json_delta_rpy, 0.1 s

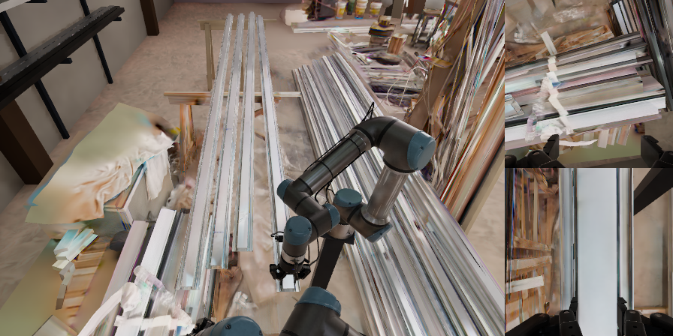R 182 64 944, 0 1 -100, -96 -29 -1, 42. L 369 434 1175, 48 -1 -88, 2 100 -1, 88. Camera 167 571 1920, 21 -72 -67, -96 -29 1

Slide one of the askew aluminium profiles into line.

{"right": {"position": {"x": -1.5, "y": -2.0, "z": -0.6}, "grip": 0.02}}
